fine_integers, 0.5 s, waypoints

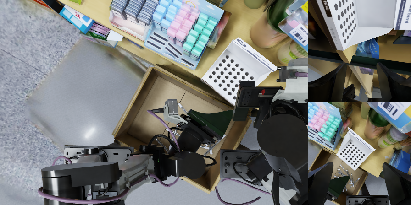R 194 -172 314, 84 0 -54, 1 -100 2, 87. L 139 -122 85, 79 -54 -27, 16 -25 95, 53. Camera 144 -12 872, 3 9 -100, 2 -100 -9
19433,-17189,31441,27462,332,14919,8700,13911,-12231,8525,17472,7913,7538,5346

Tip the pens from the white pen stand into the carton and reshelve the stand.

19436,-17196,31453,27457,328,14924,8700,13495,-11308,7229,18411,7521,7914,5402
